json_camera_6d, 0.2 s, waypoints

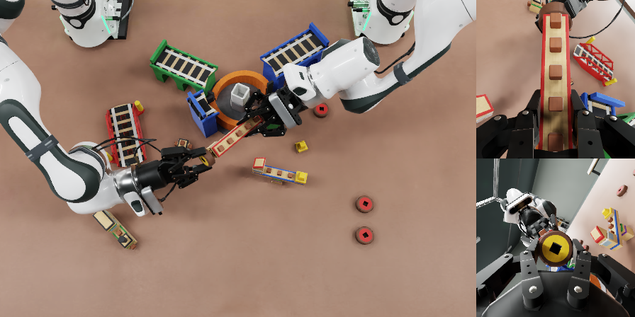R -85 1 892, 95 -31 0, 21 65 73, 52. L 19 -82 915, -76 41 51, -57 -79 -22, 32. Camera 1059, -1 -33 -94
{"right": {"position": [-0.085, 0.001, 0.892], "rotation": [0.230, 0.692, -0.684, 0.212, 0.650, 0.729], "gripper": 0.052}, "left": {"position": [0.019, -0.082, 0.915], "rotation": [-0.313, 0.459, -0.831, -0.575, -0.788, -0.219], "gripper": 0.032}}

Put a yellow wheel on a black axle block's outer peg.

{"right": {"position": [-0.082, -0.002, 0.894], "rotation": [0.216, 0.697, -0.684, 0.219, 0.648, 0.729], "gripper": 0.012}, "left": {"position": [0.019, -0.083, 0.916], "rotation": [-0.313, 0.460, -0.831, -0.575, -0.788, -0.220], "gripper": 0.000}}
